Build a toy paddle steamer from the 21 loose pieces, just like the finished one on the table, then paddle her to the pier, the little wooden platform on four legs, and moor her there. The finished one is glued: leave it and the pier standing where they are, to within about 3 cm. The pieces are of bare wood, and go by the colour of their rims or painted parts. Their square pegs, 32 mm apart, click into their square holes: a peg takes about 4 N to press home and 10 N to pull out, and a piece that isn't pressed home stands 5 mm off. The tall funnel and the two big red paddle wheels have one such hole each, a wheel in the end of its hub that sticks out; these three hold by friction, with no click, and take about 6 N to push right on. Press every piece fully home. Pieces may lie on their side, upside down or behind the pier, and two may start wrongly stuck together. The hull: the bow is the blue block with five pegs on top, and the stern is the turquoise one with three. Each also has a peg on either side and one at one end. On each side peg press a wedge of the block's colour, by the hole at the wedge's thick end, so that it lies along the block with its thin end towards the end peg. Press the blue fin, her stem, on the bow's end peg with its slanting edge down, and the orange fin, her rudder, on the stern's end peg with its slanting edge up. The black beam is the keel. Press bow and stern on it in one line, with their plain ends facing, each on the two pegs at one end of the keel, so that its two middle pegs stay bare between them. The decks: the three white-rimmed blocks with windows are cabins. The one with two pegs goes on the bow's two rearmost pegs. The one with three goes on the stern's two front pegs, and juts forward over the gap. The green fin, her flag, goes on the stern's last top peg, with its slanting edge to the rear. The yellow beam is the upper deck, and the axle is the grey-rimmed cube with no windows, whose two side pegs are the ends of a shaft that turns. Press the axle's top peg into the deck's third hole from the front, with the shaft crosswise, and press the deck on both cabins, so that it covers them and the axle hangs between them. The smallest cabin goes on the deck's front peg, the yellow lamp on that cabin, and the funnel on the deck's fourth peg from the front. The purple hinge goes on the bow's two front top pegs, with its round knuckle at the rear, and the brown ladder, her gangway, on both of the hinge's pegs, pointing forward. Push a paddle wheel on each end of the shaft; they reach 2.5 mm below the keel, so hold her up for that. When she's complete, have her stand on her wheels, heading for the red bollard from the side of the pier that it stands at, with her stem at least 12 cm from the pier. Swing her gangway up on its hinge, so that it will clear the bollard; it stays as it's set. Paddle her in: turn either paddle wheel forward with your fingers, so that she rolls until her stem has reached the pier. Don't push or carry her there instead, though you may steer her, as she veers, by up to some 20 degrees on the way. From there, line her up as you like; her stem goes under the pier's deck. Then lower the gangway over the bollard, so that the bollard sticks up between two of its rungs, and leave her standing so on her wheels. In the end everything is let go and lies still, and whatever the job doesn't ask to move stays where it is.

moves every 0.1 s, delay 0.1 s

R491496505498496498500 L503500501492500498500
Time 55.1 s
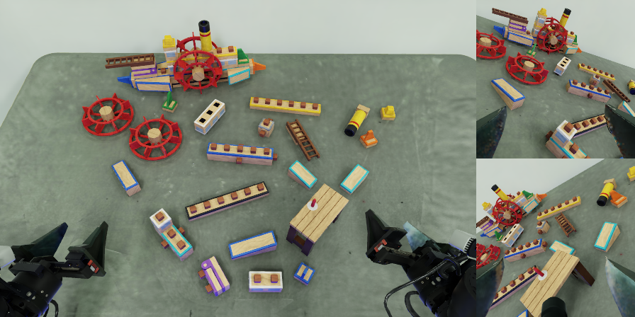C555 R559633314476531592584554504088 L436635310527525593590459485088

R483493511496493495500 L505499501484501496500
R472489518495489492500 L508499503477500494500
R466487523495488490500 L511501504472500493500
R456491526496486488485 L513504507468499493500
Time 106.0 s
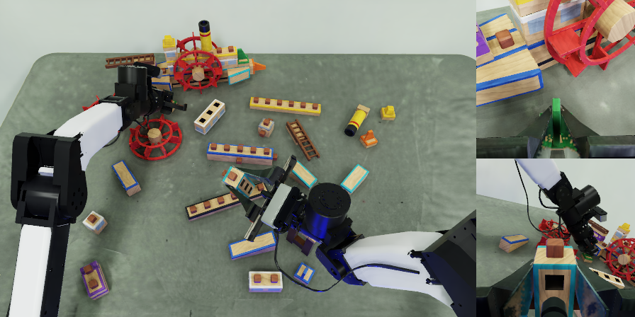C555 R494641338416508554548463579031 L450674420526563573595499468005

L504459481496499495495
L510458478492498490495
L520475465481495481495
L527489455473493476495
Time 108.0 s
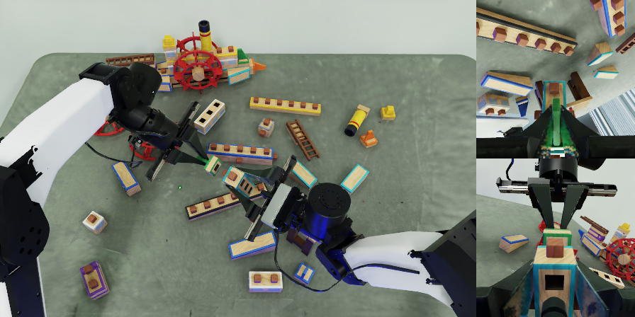C555 R494640338416508554548463579031 L485644347570570488549465580005

L498498499
L498498499
L498498499
L498499499
L498499499
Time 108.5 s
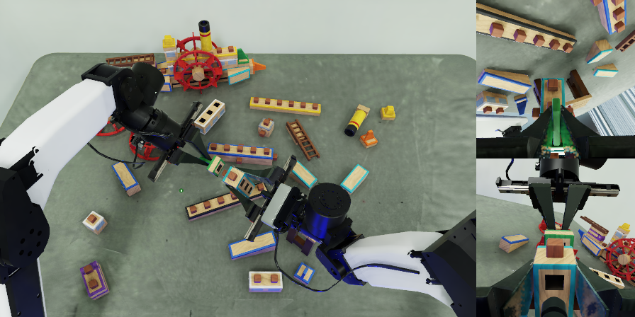C555 R494640338416508554548463579031 L485644347570570488549465580005

hold
hold
hold
hold
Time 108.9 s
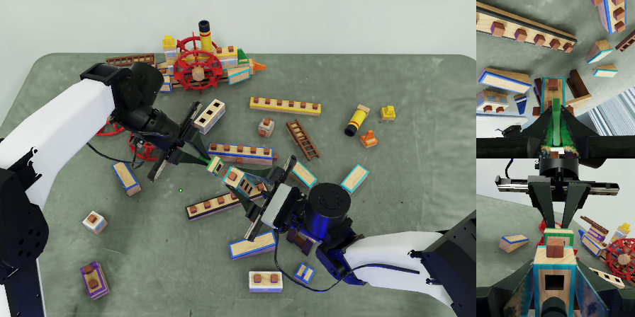C555 R494640338416508554548463579031 L484644346570570488549465580005

L503502497502500500495
L506503494503501499495
L507502496503502499495
L506500499
L503500500
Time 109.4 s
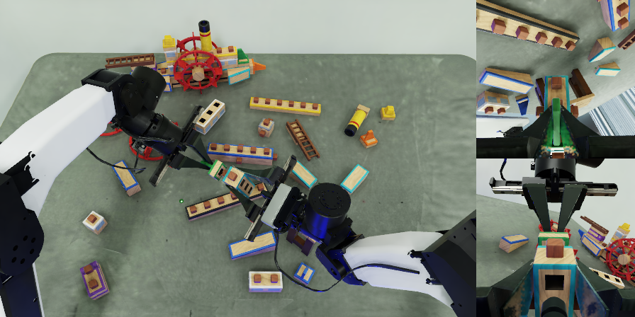C555 R494640338416508554548463579031 L486644345570570489549464579005

L503500500
L502500500
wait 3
L503500500
L504500499
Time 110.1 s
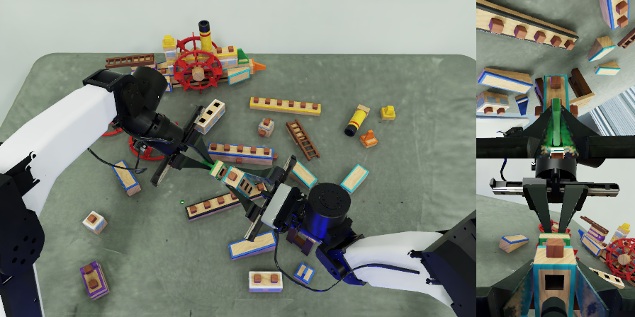C555 R494640338416508554548463579031 L486644345570570489550463579005

L504500498
L503501499
L502500499
L502500499
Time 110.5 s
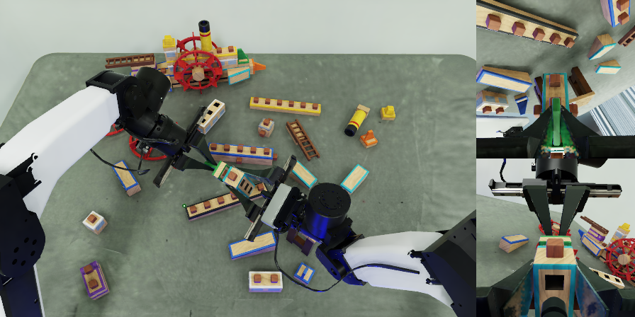C555 R494640338416508554548463579031 L488645344570570489550463579005

R499500500 L504499497499500499495
L505498496
R498499500 L508497493498501498495
R498499500 L511495490498503496495
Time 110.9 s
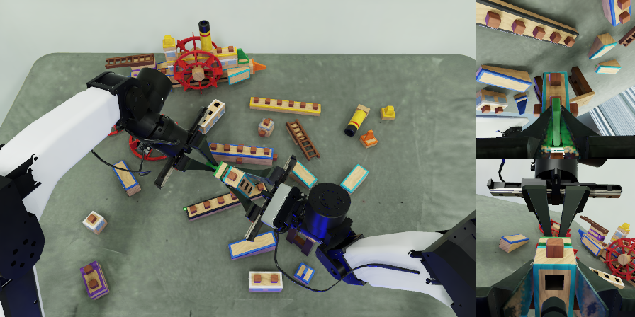C555 R494641338417508554548463579031 L488645344570570489549463579005

R498499501 L512494489497503496495
R498498500 L513493488497503495495
R498498500 L512494488497503495495
R499498500 L511494489497503495495
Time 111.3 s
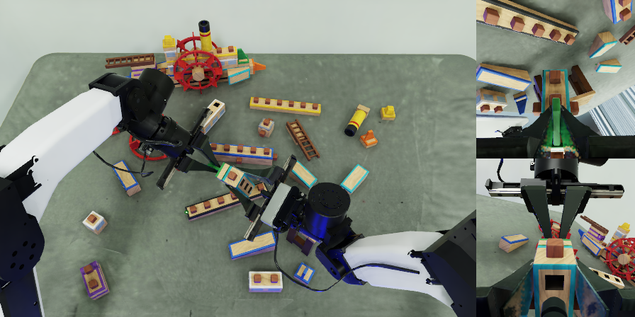C555 R494640338417508555548462579031 L489644343570570489549463579005

R500500501 L506497495498502498495
R501501501 L501500500500500500495
hold
L501501499
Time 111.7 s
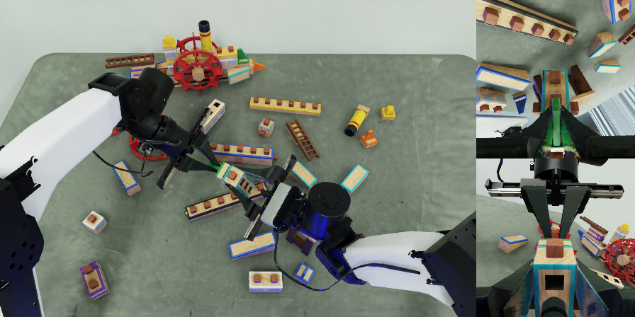C555 R494640338417508555548462579031 L489644343570570489549463579005

L501500498
L501500498
L501500499
L502500499
L501500498
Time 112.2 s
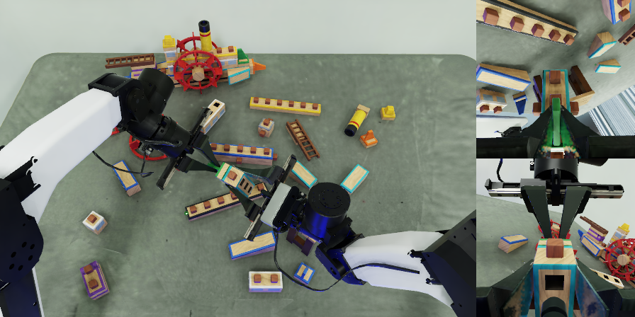C555 R494640338417508555548462579031 L489644343570571489549463579005

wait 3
L501500499500500500519
L501500499500500500519
L501499500500500500514
L498499502
L498499502
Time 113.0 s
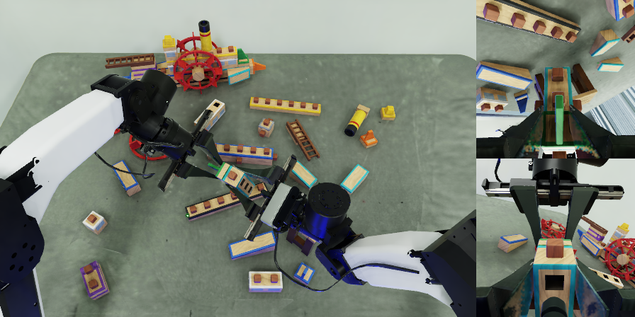C555 R494640338417508555548462579031 L490644342570570488550463579023

L498500502
L499500502
L490488503501501499500
L481475504502502499500
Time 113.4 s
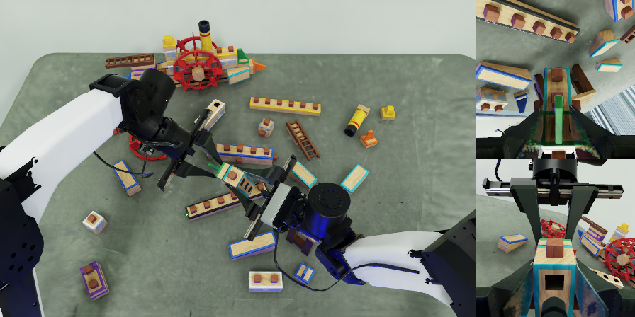C555 R494640338417508555548462579031 L489643343570570489549463579023

L487462499507509495516
L497456493511516491516
L514450484519524486521
L522448479523527483514
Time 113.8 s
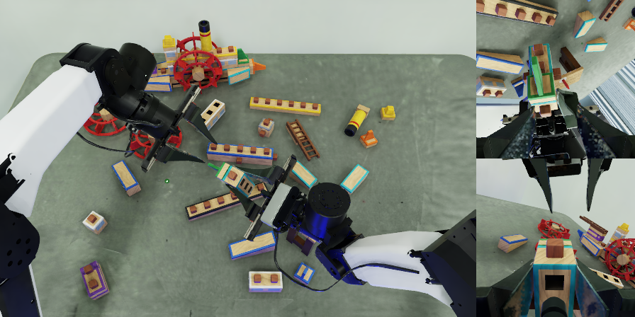C555 R494640338417507555548462579031 L487626343576564488555447564043

R502488495510497498490 L518450479529526484507
R505476490520494495490 L508451481533523484500
R508462484532491493490 L485460490539515491500
R510457480538490491490 L469466496543508495500
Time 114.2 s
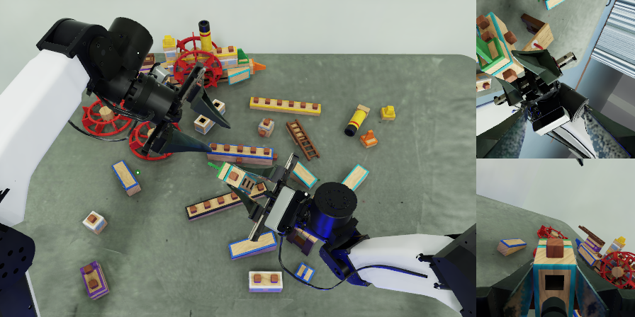C555 R495635336414503551543450575031 L490610336582555487557422527050

R512458475543490490490 L458473501546502500500
R513460473545491490490 L455478502548500503500
R513465470546492490490 L465482499543502505500
R514467469546494490490 L475483497538505505500
